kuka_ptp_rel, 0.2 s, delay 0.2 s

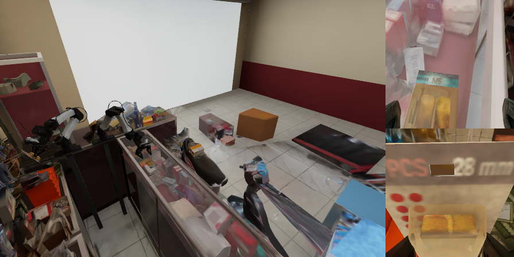R joints -50 30 26 -41 18 21, 92 -340 299, 19 -71 -67, -97 -22 -5, 57. L joints 35 127 56 33 23 6, 444 382 148, 82 9 -56, 22 -96 16, 89. Camera 1678 -72 1142, -68 53 -50, 62 79 0

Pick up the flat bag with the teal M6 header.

R: PTP_REL {A1 0.17, A2 0.08, A3 0.04, A4 -0.20, A5 0.37, A6 0.18}
R: GRIP(16.5)
L: PTP_REL {A1 -0.20, A2 1.29, A3 0.16, A4 1.15, A5 0.21, A6 -0.11}
L: GRIP(89.7)
